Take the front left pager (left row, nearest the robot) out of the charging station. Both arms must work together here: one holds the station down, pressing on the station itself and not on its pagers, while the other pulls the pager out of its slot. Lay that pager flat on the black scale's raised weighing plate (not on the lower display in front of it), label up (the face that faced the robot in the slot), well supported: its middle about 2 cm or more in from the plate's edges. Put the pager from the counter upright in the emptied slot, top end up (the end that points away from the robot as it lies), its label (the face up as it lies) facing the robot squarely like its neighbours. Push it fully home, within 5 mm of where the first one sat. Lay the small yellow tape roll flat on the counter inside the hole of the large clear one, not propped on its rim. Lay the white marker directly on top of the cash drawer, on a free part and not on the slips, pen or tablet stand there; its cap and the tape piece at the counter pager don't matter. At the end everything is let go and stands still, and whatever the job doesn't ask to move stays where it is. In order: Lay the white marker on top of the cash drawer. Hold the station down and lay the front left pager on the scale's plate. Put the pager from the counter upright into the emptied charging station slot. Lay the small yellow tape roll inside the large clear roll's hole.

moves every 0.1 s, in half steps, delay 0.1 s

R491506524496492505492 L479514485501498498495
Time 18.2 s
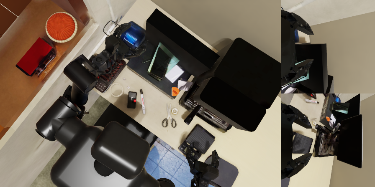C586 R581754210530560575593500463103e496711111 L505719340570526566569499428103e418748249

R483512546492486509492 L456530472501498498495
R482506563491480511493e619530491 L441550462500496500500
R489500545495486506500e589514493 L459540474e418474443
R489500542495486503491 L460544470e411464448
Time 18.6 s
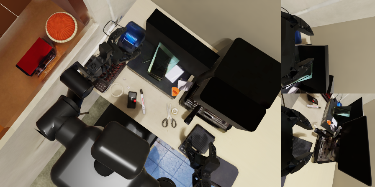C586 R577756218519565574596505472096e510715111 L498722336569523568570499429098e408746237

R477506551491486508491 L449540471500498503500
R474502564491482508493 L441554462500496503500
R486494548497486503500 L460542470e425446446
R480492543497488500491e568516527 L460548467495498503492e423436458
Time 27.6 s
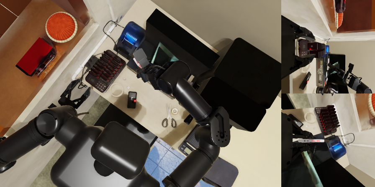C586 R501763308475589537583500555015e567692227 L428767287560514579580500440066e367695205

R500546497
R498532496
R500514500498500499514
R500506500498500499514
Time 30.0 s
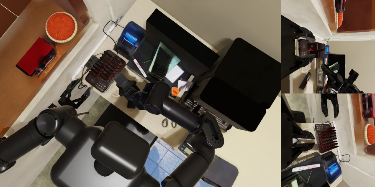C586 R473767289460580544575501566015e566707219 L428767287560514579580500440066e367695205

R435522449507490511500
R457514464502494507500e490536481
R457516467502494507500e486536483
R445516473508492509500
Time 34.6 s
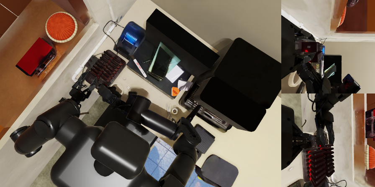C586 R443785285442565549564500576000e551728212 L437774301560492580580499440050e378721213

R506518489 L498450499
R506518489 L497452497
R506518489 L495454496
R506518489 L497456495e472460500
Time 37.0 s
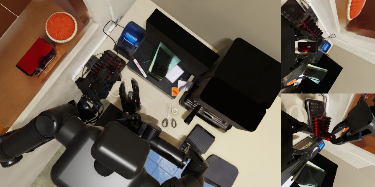C586 R483767290485510598587454518061e561735179 L468751302539547579588456483050e369706209

R501492496508508499500e482514488 L537500518492496494490
R501494496506506499510e483512489 L530502514495496496490
R504490498507508501509 L526510509491496495490
R503488497508508499507 L526508509491496495490e523542529
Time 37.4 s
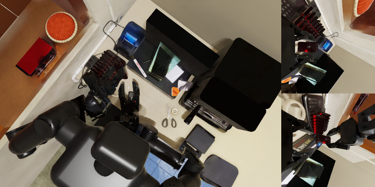C586 R485765289493502600587451507072e557737177 L476753305538553576587452490050e376720214

R500490497506506499500 L521504509494496498490e516536534
R498494499503506500500 L521504507494498498490
R498494499503504500500 L517504504
R500494500504504501500 L513502503496498499490
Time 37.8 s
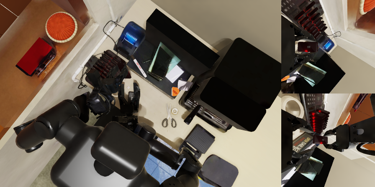C586 R485763288497499600587450502074e556738177 L479754307536555575587451494050e379725218

R503496500 L512504502e506516521
R498496499503502500500 L510504503497498497490e504514524
R500492500504502498500 L512506502496500499490
R498496499 L509504502
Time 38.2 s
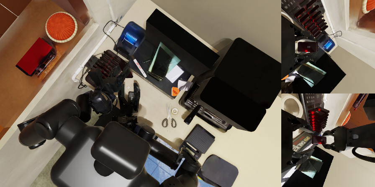C586 R486762288499496600586450499074e555739177 L481755307536558574587450497050e381728222

L506500502
hold
hold
hold
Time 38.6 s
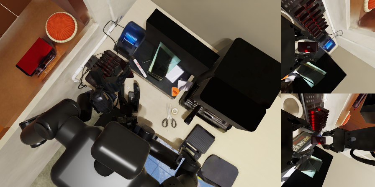C586 R485762288499495600586450498074e554739178 L482755308536558573586450497050e382729223

R496498517502502501500
R493498533500504503500
R496496527
R497498523
R499502523
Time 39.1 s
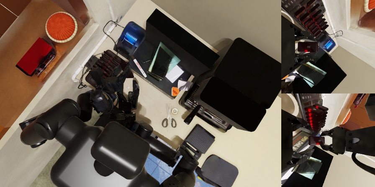C586 R484762292501495600587451497074e552740180 L482755307536558573586450497050e382729222

R499498523
R500496516
R500498513500500500492
R501500514500500500492
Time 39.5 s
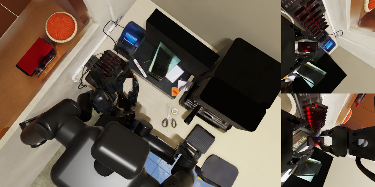C586 R484762295501495600587451497074e551740182 L482755307536558573586450497050e382729222

R501498514500500500493
R501498514
R501498514
R501498514
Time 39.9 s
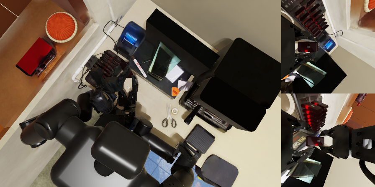C586 R484762298501496600587450497067e550740184 L482755307536558573586450497050e382729222

R501496508
R501498506500500500464
R500498503500500500464
R500498503500500500472e495504493
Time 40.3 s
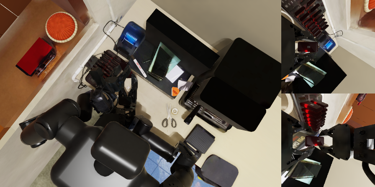C586 R484762299501495600587450497055e550740184 L482755307536558573587450497050e382729222

R500500503500500500481
R502500501499500502481
R500500500500500500481
hold
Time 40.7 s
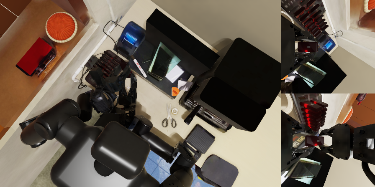C586 R484762299501496600587450497050e549741183 L482755308535558574587450497050e382730222

hold
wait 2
L501500498498500499519
L501500498498500499519
L500500500500500500516
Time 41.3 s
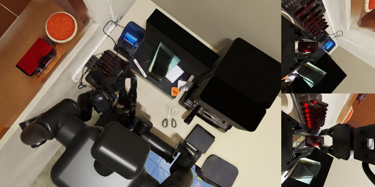C586 R484762299501496600587450497050e549741183 L482755307536558573586449497061e382730222

L496498502502498501507
hold
hold
hold
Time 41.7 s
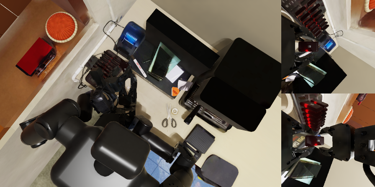C586 R484762299501496600587450497050e550741183 L482755307536558573586450498067e382729222

hold
R512514476499502502490 L497494500
R524528452497502503490 L493490499
R530542439 L491488498
R517528460 L494494498
R528520463491504505490 L496492499
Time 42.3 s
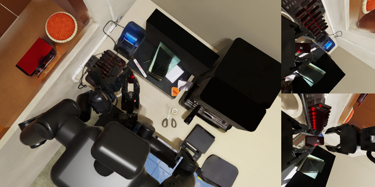C586 R489767290502497600587451496050e553740176 L481753307535558574586450498068e381729223

R546516457488506511490 L494490498e483492517
R558520449485506511490 L493488496e481490520
R539514465491504505490e514490452 L498494496
R536510465492506506490e511490449 L500500497497502500500
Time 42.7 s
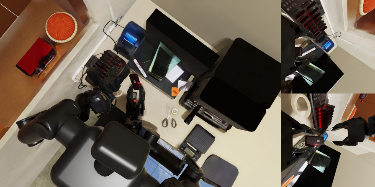C586 R497769283505504600590456497050e558737168 L480751307535558574586450498068e379728225

R547516456488508511490 L501502498493504502500
R556520448485508511490 L500500500493504505500
R538512466489504507490 L501494506
R536510465489504507490 L505500504496504502500e499508533
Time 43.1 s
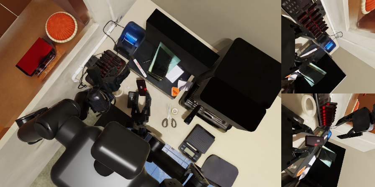C586 R505772275509513599592462496050e562733158 L479752306535562570587451499068e379728228

R547510458490506510490 L506510502491504505500e503512544
R556516448487508510490e520464441 L508510506491506508500
R538512464489506507490e510476456 L508504506493504505500
R538512464489506507490 L505504507493504505500
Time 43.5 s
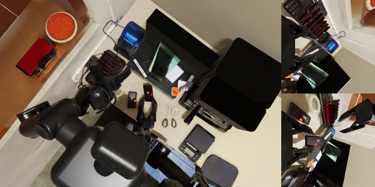C586 R514775267513521597594467495050e566727150 L481754306535568564589454500068e380730235

R546512457487506510490 L506512502489506507500
R556516448487508510490 L506514505488508508500
R538510464492504506490 L506506508492504506500
R538512464489504507490 L503504505493504505500e516514521
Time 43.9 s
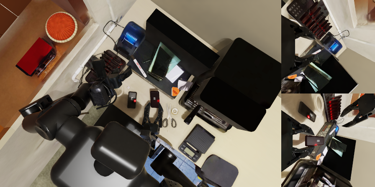C586 R522777259515528595596472493050e569721144 L481757305534575557591458500068e381732240

R547514458487506510490 L505510497488508505500e515512523
R558516449485508509490e514450457 L503512497485506509500
R538510464491506505490e505468468 L502504504493504505500
R536510462491506505490 L501504498493506505500
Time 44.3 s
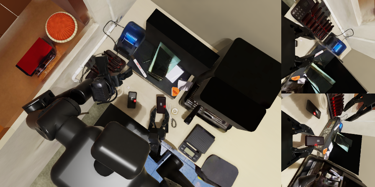C586 R531779252517537592597477492050e572713138 L482759303533581548593463500068e384734246

R544512456488508508490 L497512487488506508500
R559514447485508509490 L497512487487506510500
R536508465491504508490 L501506493492506506500
R539504465491506505490 L495510491495510512500
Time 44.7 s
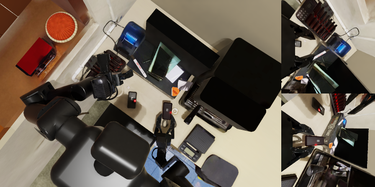C586 R539782243518545588598482489050e575704134 L482761300531586539594466500068e382731257

R547504456488508508490 L499516479490508510500
R559504447488508508490 L497518479490510512500
R539502465492504504490 L499512489495506509500e504454573
R539502465491506505490 L500512490494506511500e514454574
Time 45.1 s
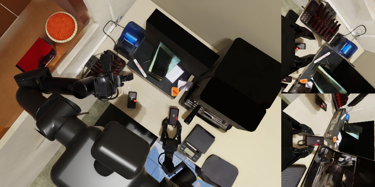C586 R548782235520552583598487485050e577694130 L482764296527591531596472498068e380720275

R546498457490508510490 L504518480490508512500
R560496449489508507490 L505520481490508512500
R540498463492504504490 L505510494495504506500
R542496465492506504490 L508512491495504506500
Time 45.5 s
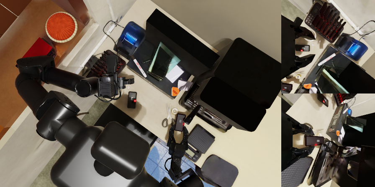C586 R557782227520558579598491481050e578684128 L482768290522595522598479496068e384713288

R549492460492508506490 L509524476490504510500
R559492450491508505490 L512526473488506511500
R540496463493504505490 L510512490494504508500
R543496463493506505490 L516514487494504508500e547486541
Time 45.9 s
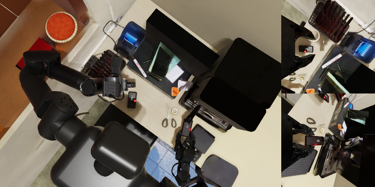C586 R566781219521563575597494477050e578672127 L483773285515598513599485495068e392711296

R551494457492508506490 L517524476491504511500
R559494450492508504490e504446511 L524526473491504511500
R542496465495506503490e506462515 L518516484495504506500
R531500469495504503490 L517512486498504506500
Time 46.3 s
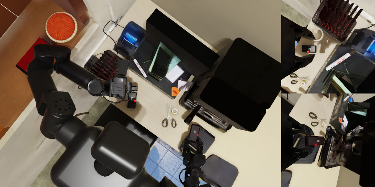C586 R575779213522566572596497473050e578665128 L485778279509599506599492494068e400710302

R531498471495504503490 L514516483496502507500e548492524
R533498473496504502490 L516514484496502507500
R525498479497502503490 L515510491498502506500
R521500481 L510508490
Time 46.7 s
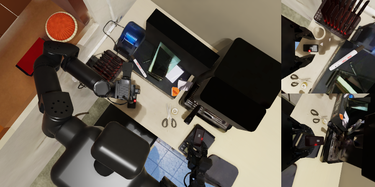C586 R581779208521569569596500471050e578660129 L488781275503600502600497493068e408710305

R520498485497502500490 L508508494497500503500
R516500487 L505506494e523484516
R512498489497502500490 L505506497499500502500e524478517
R512498489 L507502501
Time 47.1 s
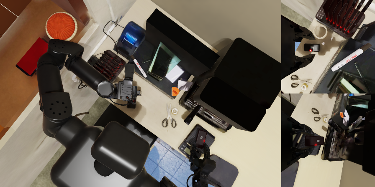C586 R583778206522570568595500470050e578658129 L488783273501600500600499493068e412709307

R510498490499502502490 L507502501500502503500
R510500490 L504504498
R510500490 L504504498e523476516
R508500494 Le519476515
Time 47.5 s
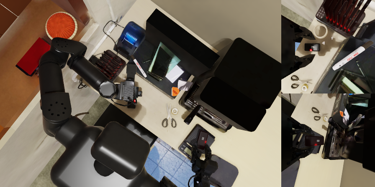C586 R585778205521570568595500470050e578657130 L489784272500600500600500492068e415708308

R504500495 L503496505
R503500497 L505496504
R503500497
R503500497
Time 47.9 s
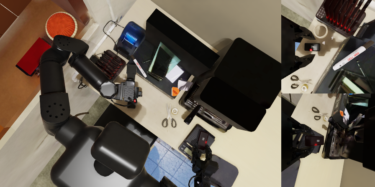C586 R585778204522570568595500469050e578657130 L490783272500600500600500492068e417706310

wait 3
R498516499499502502490 L498528499499500502494
R497530497 L500554497499502502494
R494534501 L497562497499502502495
R497528500 L497556497e513504500
R497522500 L497538497e515496504
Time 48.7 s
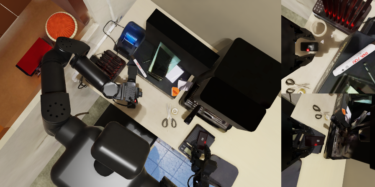C586 R585784203522571567595501468050e578661129 L490794272500600499600500491062e418707309

R499518502 L499520502
R499510502500500500515 L502508504500500500468
R499504502500500500515 L499504502500500500468
R497500500500500500513 L500502500500500500475
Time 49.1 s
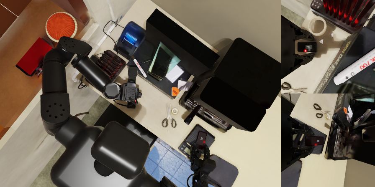C586 R585786203522571567595501468058e579664129 L490796272499600499600501490049e420707309

R497500500500498500506 L500500500500500500482
L500500500500500500481
L499500502500498500481
L499500502
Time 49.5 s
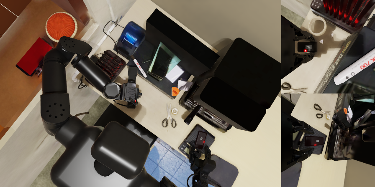C586 R585786203522571567595501469064e579664129 L490796272499600500600500491049e420707309

hold
R498488496 L500470500
R496476492 L500440500
R497480495 L506450502
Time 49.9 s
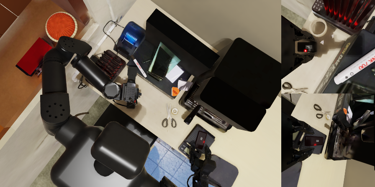C586 R585784203522571567595501469064e579663129 L489793271498600499600501491049e419706310

R495482493 L493456518508506491490e483456517
R495476491 L474448528513510487490e458442517
R496480492 L477454531513508490490
R490488500500502500500 L475458534516510487490
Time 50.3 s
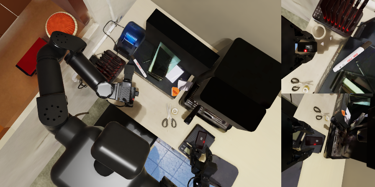C586 R585779201522571567595500469064e578658129 L486782275505600505599496486049e412697312

R485490509499504502500 L465454536517514483490
R484492510 L462460534514510486490
R487492510500504500500 L461460538517506486490
R485492511 L458454538518510481490
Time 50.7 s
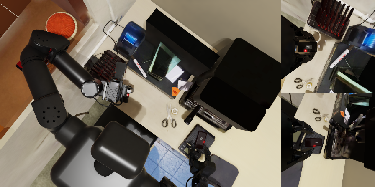C586 R582778203524571566594500466064e578656130 L481774282518597516596486475049e396690307

R484492510499504502500 L459462531516508484490
R479498519499506502500 L457462537518504484490
R474502528499508502500 L454458534521506481490
R474504528500506503500 L453466532516502487490
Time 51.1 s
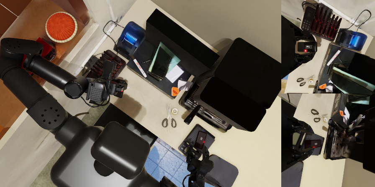C586 R579777205526572564593500463064e578657130 L475767287531592525591478466049e378683296

R475504531500506503500 L447470529517500486490
R472506534499508502500 L446464534524504481490
R475502531500506503500 L444478524517498488490
R473502532500506503500 L439482520519496490490
